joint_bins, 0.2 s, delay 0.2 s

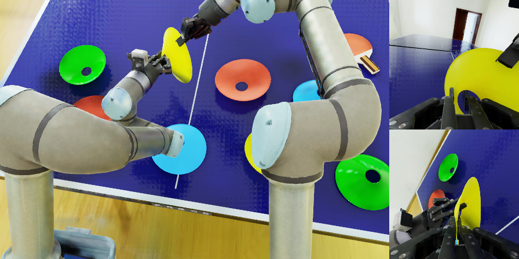R joints 95 -47 50 -85 -44 150, 715 94 252, -18 70 -69, 47 -56 -68, 4. L joints 68 -55 115 -219 -88 -188, 724 162 173, 87 -32 -36, -30 -95 12, 18. Camera -3 24 1023, 47 3 -88, 1 -100 -3

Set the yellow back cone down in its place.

128 128 128 128 128 128 2 128 124 135 125 130 129 53
